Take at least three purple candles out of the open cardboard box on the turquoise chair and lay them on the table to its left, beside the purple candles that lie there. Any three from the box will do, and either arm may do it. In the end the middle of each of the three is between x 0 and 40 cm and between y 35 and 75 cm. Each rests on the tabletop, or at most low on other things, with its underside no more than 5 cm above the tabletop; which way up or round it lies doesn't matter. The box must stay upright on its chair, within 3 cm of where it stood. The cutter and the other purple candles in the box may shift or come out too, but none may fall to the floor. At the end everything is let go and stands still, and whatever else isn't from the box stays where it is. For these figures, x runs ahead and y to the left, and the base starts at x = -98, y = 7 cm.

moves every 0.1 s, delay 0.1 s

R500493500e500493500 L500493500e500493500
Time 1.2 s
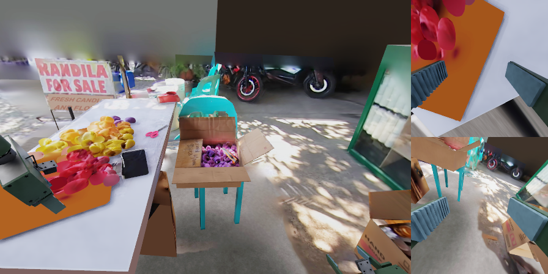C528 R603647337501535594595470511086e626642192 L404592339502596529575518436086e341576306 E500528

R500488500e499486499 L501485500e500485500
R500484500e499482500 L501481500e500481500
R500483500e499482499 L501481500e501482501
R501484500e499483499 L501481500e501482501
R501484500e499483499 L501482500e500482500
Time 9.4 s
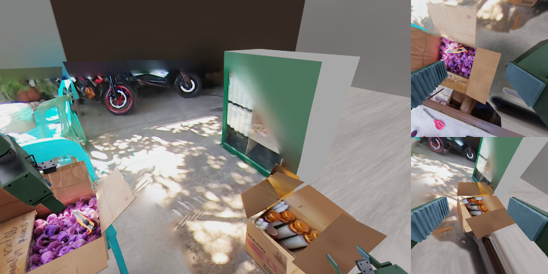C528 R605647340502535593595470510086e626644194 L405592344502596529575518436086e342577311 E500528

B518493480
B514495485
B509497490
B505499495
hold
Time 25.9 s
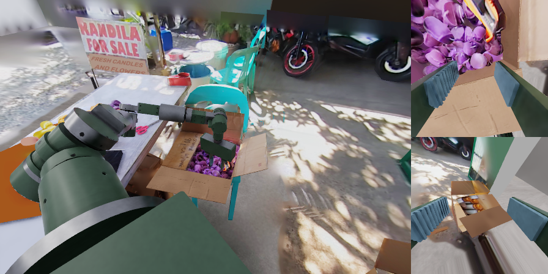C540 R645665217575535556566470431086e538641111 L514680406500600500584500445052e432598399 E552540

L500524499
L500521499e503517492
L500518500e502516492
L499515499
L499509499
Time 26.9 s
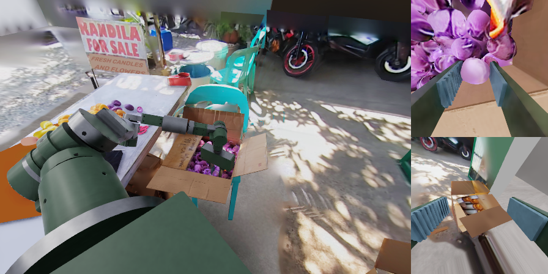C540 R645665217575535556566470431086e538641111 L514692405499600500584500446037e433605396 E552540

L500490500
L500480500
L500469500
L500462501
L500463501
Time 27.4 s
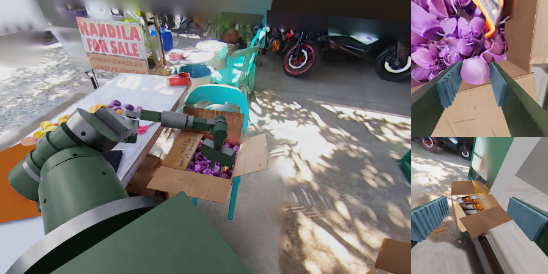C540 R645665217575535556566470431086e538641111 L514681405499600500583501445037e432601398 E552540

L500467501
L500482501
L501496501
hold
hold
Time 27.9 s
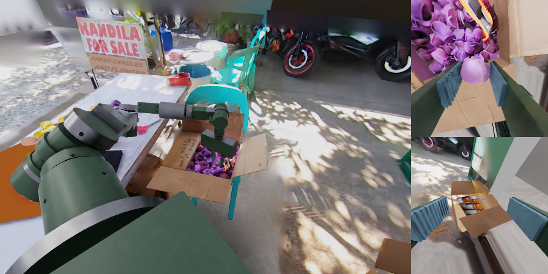C540 R645665217575535556566470431086e538641111 L515672406500600500583500445037e431595400 E552540

hold
L497486501
L494472502
L491461505
L488454507
L482450514
L477446518
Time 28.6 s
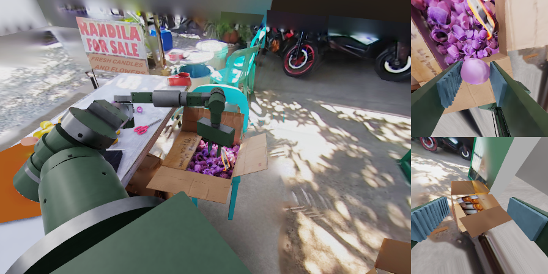C540 R645665217575535556566470431086e538641111 L508652408499600500584501445037e426585402 E552540

L471451524
L468456529
L463462535
L460468538
L458478541
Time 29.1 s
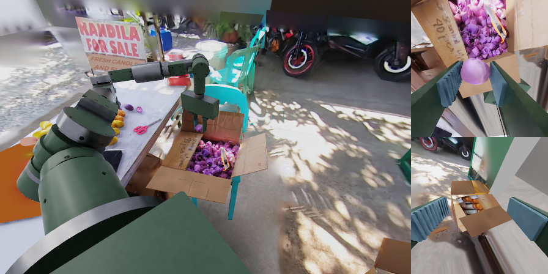C540 R645665217575535556566470431086e538641111 L490630424499600500583501444037e413569402 E552540

L457483544e473470491
L456490545e477473491
L457493544
L457497544
L456499545
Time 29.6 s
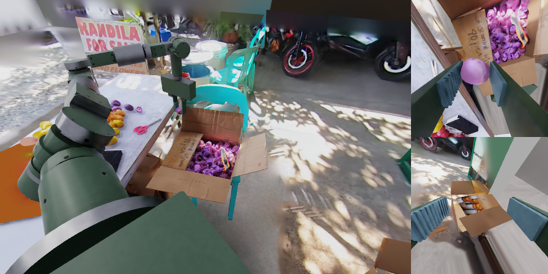C540 R645665217575535556566470431086e538641111 L467625448499600500583501445037e403558399 E552540

L457500545
L458500545
L457500546
L458500545
L460503543
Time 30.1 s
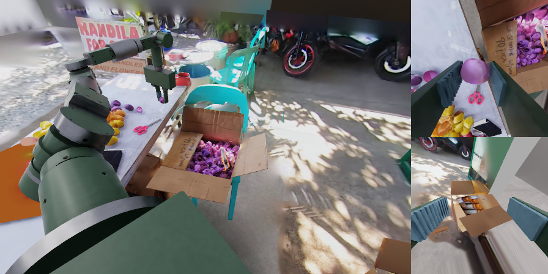C540 R645665217575535556566470431086e538641111 L443625473499600500583501445037e407559400 E552540

L463505542
L474517532
L483527523
L491529513
L497527505
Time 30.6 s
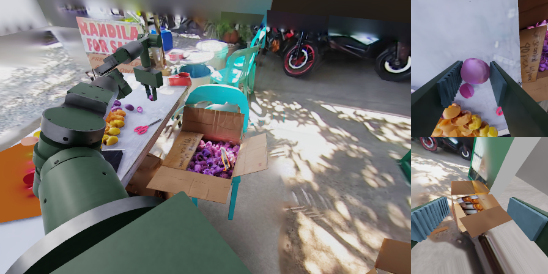C540 R645665217575535556566470431086e538641111 L428635488499600500584501446037e423563405 E552540

L500520502
L501513501e500508499
L500506500501501499518e497505499
L501502500500500499518e494503499
L497500500500500501513e501499500
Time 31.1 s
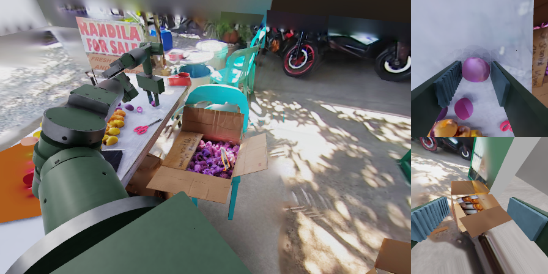C540 R645665217575535556566470431086e538641111 L427641489499600500584501445054e426566406 E552540

L503499500e498500500
hold
hold
hold
hold
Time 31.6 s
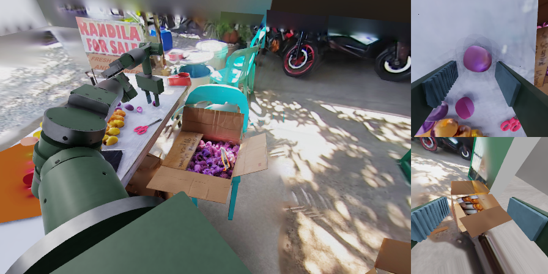C540 R645665217575535556566470431086e538641111 L429641489499600500583501445054e426566406 E552540

hold
hold
hold
L501487500
L502474499
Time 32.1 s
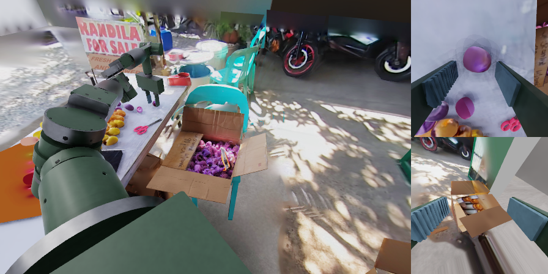C540 R645665217575535556566470431086e538641111 L429639489500600500583501444054e423565405 E552540

L512465491500497499500
L521462482500495500500
L532477471500490501500
L543491464500485500500
L542499461499484500500
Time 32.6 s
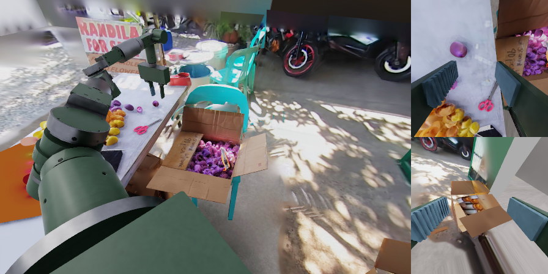C540 R645665217575535556566470431086e538641111 L444625478500600501591501460054e412562402 E552540

L545501461499484500500
L546501461499484501500
L546500461500484501500
L548502461500484500500
L548506461500484500500
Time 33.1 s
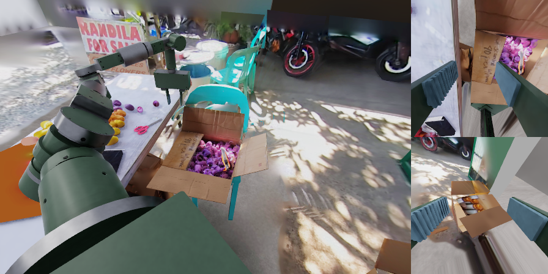C540 R645665217575535556566470431086e538641111 L469625457500600501600500492054e410565401 E552540

L546512463500484500500
L546517463499484500500
L543526467499483500500
L542534468500484500500
L535542473500484500500
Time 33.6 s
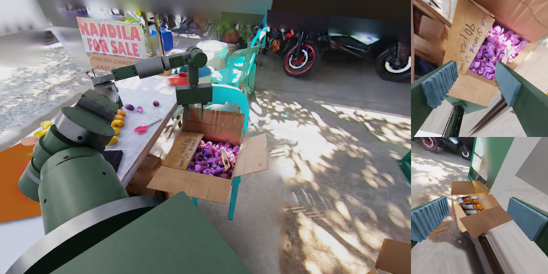C540 R645665217575535556566470431086e538641111 L493637438499600500597501525054e418575403 E552540

L530548477500484500500
L523553483500487500500
L519557487499491500500
L513551491499496500500
L509545494e508517496
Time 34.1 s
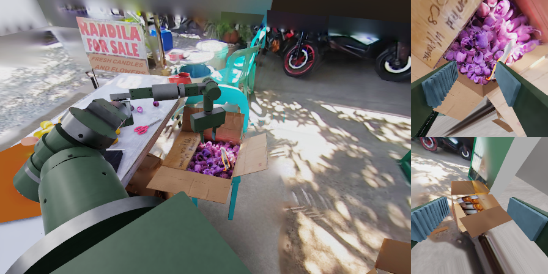C540 R645665217575535556566470431086e538641111 L505664430500600499589501545054e427588402 E552540

L506535496
L504525497
L501513498
L500503499
hold
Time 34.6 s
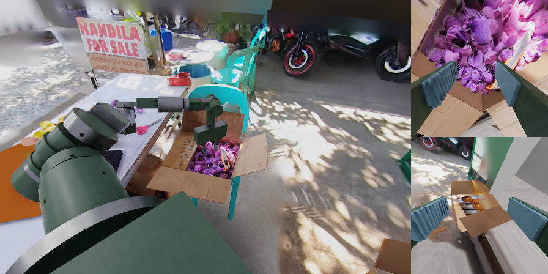C540 R645665217575535556566470431086e538641111 L506676429499600499589501545054e429594400 E552540

hold
L499510498500507500500
L498519497501514500500
L498524497501511500500
L499526498500508500500
L500524499500504500500
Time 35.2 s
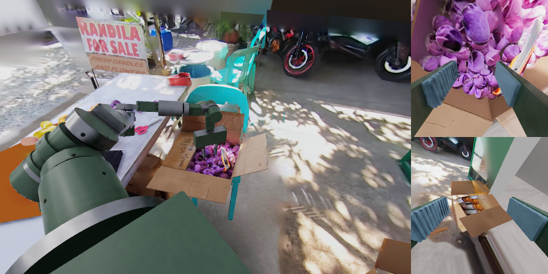C540 R645665217575535556566470431086e538641111 L506685428500600500596500529054e429597399 E552540

L500520499
L500515499
L500511500
L500505500500500500460
L501501499500500500460
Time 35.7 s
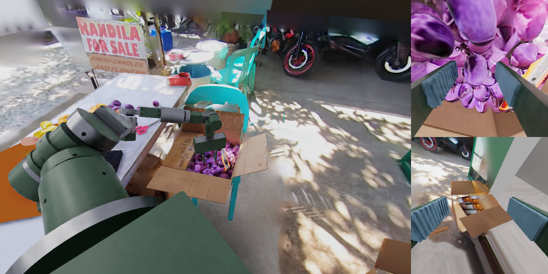C540 R645665217575535556566470431086e538641111 L506692428500600500596500529038e431600398 E552540

L501500500500500500462
L500500500500500500468
L500500500499500500468
L500500500499500500468
L500490500
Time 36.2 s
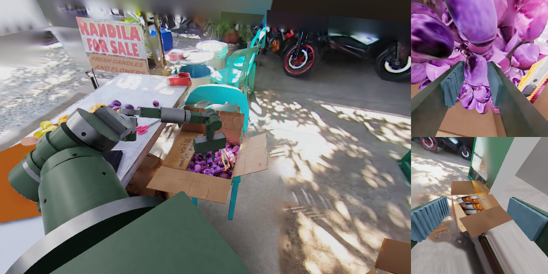C540 R645665217575535556566470431086e538641111 L506692428500600500596500529032e430599398 E552540

L500480500
L500469500
L500462501
L500463501
L500467501
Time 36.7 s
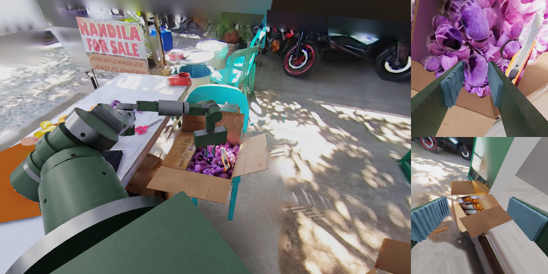C540 R645665217575535556566470431086e538641111 L506678427500600500596500528032e429595400 E552540

L499481501
L500495501
hold
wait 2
L497486501
L494472502
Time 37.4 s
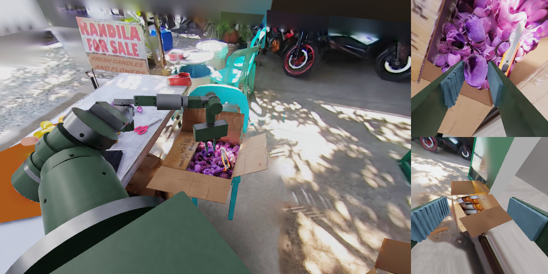C540 R645665217575535556566470431086e538641111 L506671427499600499596501528032e427589402 E552540

L491461504
L487454505
L480448508
L475445511
L467449514
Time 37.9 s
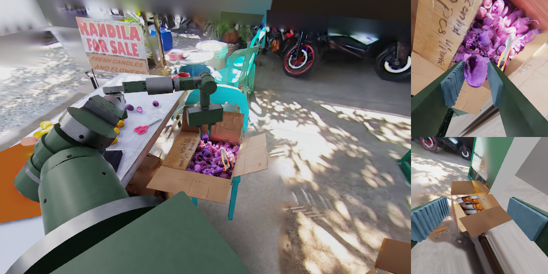C540 R645665217575535556566470431086e538641111 L497646431499600500596501528032e419577402 E552540

L461453515
L453461518
L448467520
L445478521
L441484522
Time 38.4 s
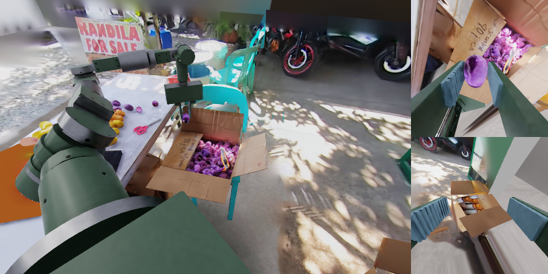C540 R645665217575535556566470431086e538641111 L472627440500600500596500528032e402557398 E552540

L440491521
L439496522
L440499522
L439499523
L440501522
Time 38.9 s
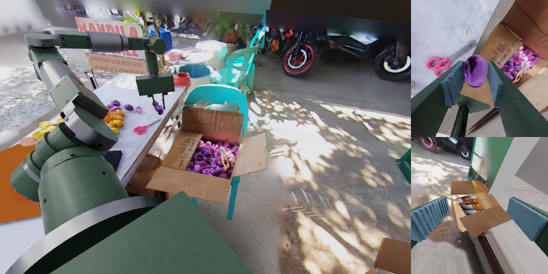C540 R645665217575535556566470431086e538641111 L440625452500600499596500528032e391537389 E552540

L443502521
L454513517
L466525512
L481528507
L492527503
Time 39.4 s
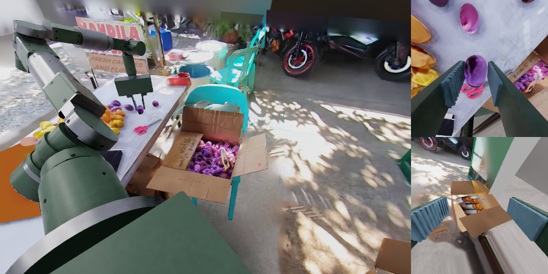C540 R645665217575535556566470431086e538641111 L418633459499600500596501529032e390532387 E552540

L498520501
L499513500
L500506500500500501518
L500501500500500501518
L500500500500500500513
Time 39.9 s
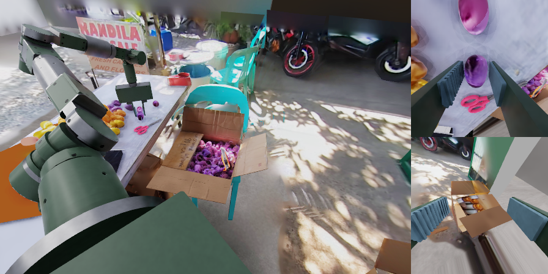C540 R645665217575535556566470431086e538641111 L417640460499600500596501529049e391534389 E552540

hold
hold
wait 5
L500488500
L500477500
L501466498500500500507
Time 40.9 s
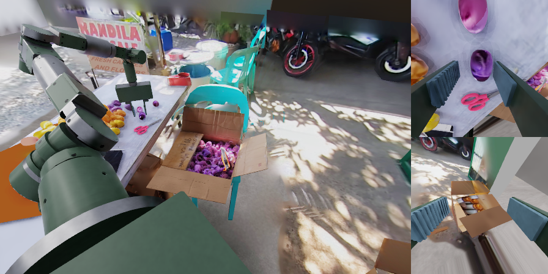C540 R645665217575535556566470431086e538641111 L418636459499600499596501528049e390532388 E552540

L502460496500500500507
L505461489501500500526
L508467483501500500525e493476485
L507475484500500500514
L504481487500500500505
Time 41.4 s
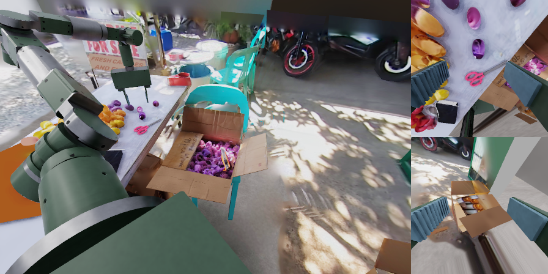C540 R645665217575535556566470431086e538641111 L421617454499600501596501529084e387525382 E552540

L502490493
L500497499
hold
hold
hold
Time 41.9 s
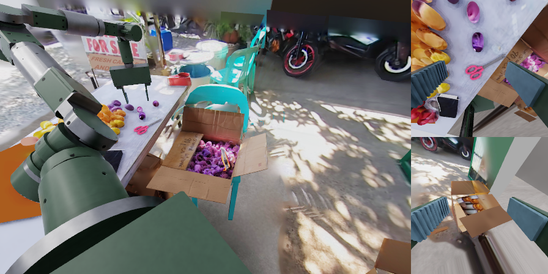C540 R645665217575535556566470431086e538641111 L422615452499600500596501528085e386522380 E552540

hold
hold
hold
hold
hold
